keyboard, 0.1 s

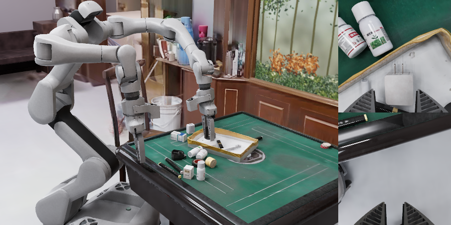R -107 697 1396, 11 99 -8, 31 -11 -94, 22. L 195 781 1797, 12 99 -9, -33 13 93, 53. Camera 847, 0 34 94, 100 0 0

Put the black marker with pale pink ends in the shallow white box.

R> z2 L> a12 r8 s12 k1 e9 l2 z6
